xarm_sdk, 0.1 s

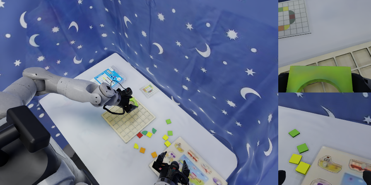R 353 -294 143, 78 25 -57, 29 -96 -3, 82. L 461 57 71, 57 -23 -79, -38 -93 0, 60. Camera 126 -304 984, 38 36 -85, 68 -73 0
right.set_servo_cartesian([353.1, -293.6, 143.0, -177.5, -54.9, 14.7])
right.set_gripper_position(850)
left.set_servo_cartesian([461.1, 57.5, 71.0, -179.7, -37.9, -22.4])
left.set_gripper_position(623)

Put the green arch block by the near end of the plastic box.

left.set_servo_cartesian([444.9, 73.0, 73.0, -180.0, -38.1, -21.5])
left.set_gripper_position(466)
